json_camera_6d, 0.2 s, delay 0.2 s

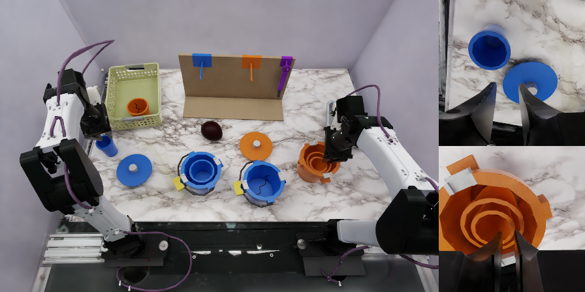R 359 39 820, 9 20 98, 98 13 -11, 15. L -387 -37 836, -10 20 97, 95 -28 15, 29. Camera 852, 0 -49 -87
{"right": {"position": [0.359, 0.039, 0.820], "rotation": [0.153, -0.970, 0.187, 0.984, 0.133, -0.114], "gripper": 0.015}, "left": {"position": [-0.387, -0.037, 0.836], "rotation": [-0.305, -0.938, 0.164, 0.947, -0.282, 0.152], "gripper": 0.029}}

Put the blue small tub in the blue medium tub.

{"right": {"position": [0.316, 0.017, 0.779], "rotation": [-0.002, -0.984, 0.180, 0.999, -0.009, -0.036], "gripper": 0.014}, "left": {"position": [-0.394, -0.047, 0.867], "rotation": [-0.379, -0.916, 0.130, 0.915, -0.350, 0.198], "gripper": 0.028}}
